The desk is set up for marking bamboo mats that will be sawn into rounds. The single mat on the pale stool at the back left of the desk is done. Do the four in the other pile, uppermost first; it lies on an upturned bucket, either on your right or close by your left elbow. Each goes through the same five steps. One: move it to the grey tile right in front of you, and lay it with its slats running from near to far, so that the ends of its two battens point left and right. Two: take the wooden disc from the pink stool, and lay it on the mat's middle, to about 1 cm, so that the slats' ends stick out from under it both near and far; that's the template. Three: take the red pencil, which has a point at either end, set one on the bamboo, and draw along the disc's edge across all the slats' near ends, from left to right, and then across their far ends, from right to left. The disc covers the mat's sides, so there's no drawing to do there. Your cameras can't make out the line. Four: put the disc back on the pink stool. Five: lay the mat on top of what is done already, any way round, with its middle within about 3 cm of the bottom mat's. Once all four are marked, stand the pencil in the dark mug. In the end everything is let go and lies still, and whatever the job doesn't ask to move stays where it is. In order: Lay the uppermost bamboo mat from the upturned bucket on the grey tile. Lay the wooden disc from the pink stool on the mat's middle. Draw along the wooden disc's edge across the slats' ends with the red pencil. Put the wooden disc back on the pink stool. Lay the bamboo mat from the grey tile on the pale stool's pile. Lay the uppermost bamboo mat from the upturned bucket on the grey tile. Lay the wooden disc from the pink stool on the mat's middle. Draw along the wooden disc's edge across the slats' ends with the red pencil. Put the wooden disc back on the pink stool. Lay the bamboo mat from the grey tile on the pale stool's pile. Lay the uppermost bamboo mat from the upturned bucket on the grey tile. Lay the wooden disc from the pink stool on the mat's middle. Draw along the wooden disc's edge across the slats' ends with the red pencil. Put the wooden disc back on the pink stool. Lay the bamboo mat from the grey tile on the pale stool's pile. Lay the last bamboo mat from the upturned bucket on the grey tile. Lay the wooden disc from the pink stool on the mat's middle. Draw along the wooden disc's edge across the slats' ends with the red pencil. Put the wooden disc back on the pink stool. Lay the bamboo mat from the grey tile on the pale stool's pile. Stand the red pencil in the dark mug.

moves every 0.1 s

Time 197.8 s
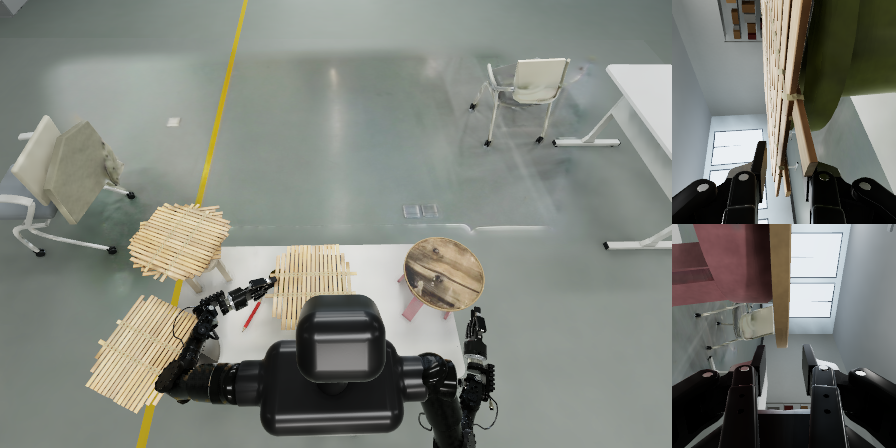C558 R629794346522500598500400500031e578760243 L444790372584513553511401506028e389757281

hold
L491500500
L483500500
L479499501499500501500
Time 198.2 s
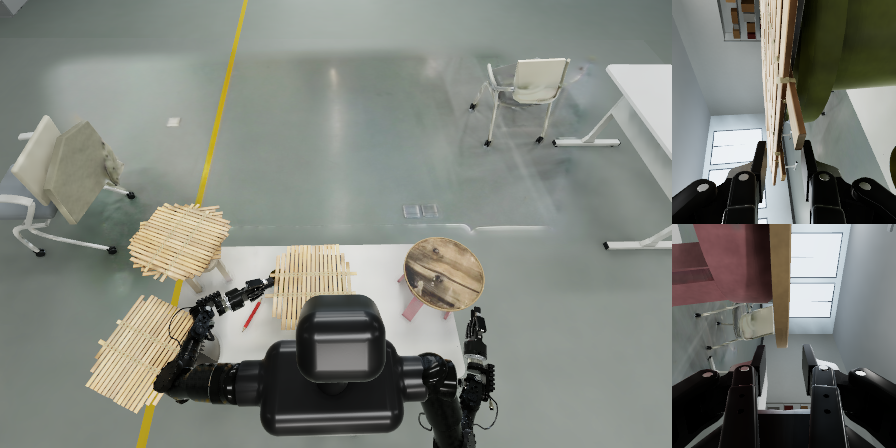C558 R629794346522500598500400500031e578760243 L441790371584513553511401507028e388756281

L482496501499500502500
L485495501
L488497501500500502500e492488504
L491498501e492488504
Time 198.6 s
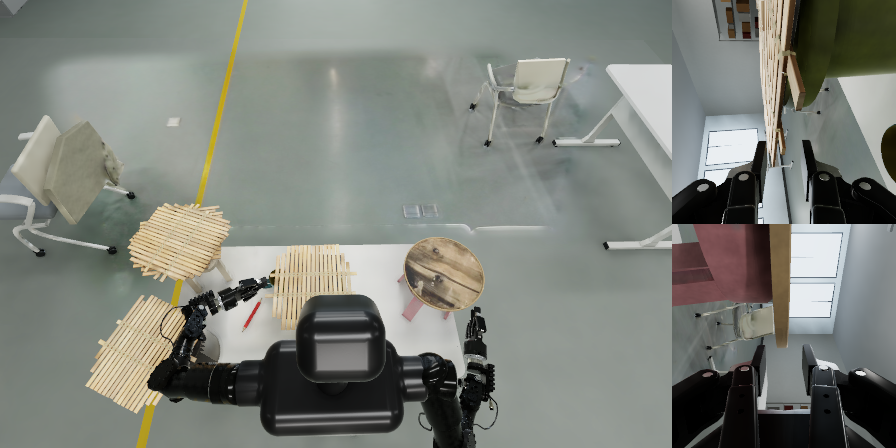C558 R629794346522500598500400500031e578760243 L435789371583516553514401508028e385752281

L491496502500500502500
L492497501
L493498500499500501500
L493498500
